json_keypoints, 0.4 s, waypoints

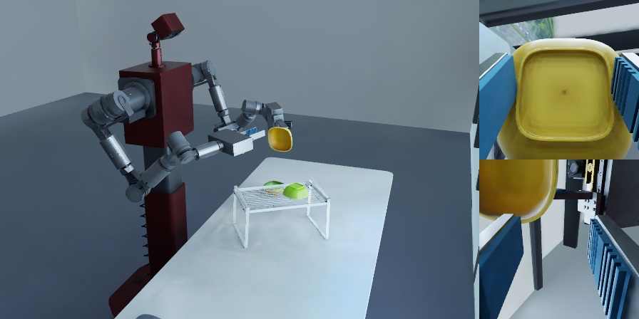R 444 -101 439, 52 85 9, -85 52 -1, 35. L 525 -19 415, 54 -84 -7, -8 -14 99, 48. Camera 949 -1678 939, -32 88 -34, 94 34 0
{"right": {"points": [381.9, -202.7, 427.4, 467.7, -115.2, 439.1, 421.2, -86.5, 438.4]}, "left": {"points": [460.5, 82.2, 423.7, 522.3, -23.2, 448.6, 527.8, -13.9, 381.4]}}

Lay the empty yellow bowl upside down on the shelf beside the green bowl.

{"right": {"points": [377.7, -214.2, 434.4, 463.3, -126.4, 445.5, 416.0, -97.6, 444.3]}, "left": {"points": [461.7, 83.0, 423.7, 524.2, -20.1, 426.7, 526.0, -16.9, 403.2]}}
